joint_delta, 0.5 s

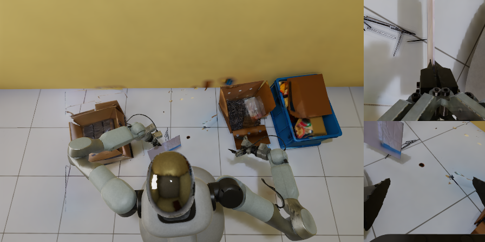R joints -119 35 65 100 35 8 -58, 276 -369 358, 47 67 -58, 81 -59 -2, 92. L joints -12 -45 85 -91 -66 37 23, 338 112 202, -18 -36 -92, -87 -38 32, 2. Camera 35 -37 1621, 32 -2 -95, -9 -100 -1

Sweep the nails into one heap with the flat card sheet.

L440410628528646397613498
